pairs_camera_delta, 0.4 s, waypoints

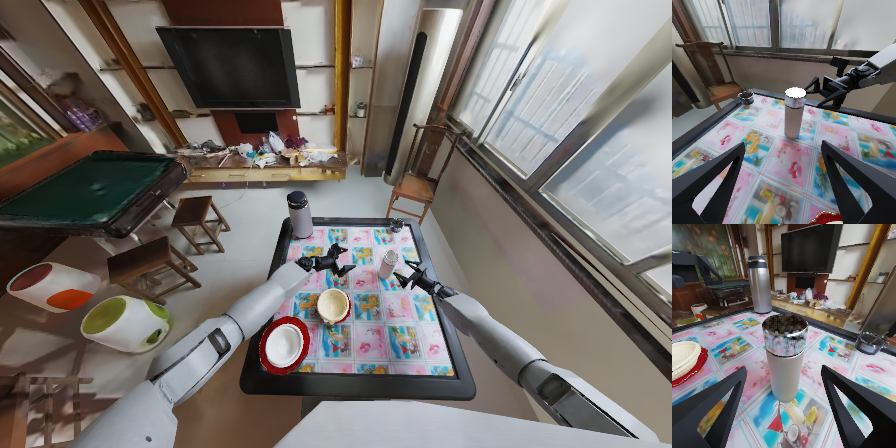R 313 211 902, -67 -42 61, 74 -51 44, 89. L 61 156 853, 91 -8 41, 35 71 -62, 90. Base. Camera 985, 0 -66 -75

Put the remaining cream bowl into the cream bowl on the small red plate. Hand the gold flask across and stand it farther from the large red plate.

R: position x=+1 y=-1 z=-3 rotation rx=+0.2 ry=+0.5 rz=-0.2 grip=+1 | L: position x=+0 y=-1 z=+0 rotation rx=+0.4 ry=+0.2 rz=-0.3 grip=+1
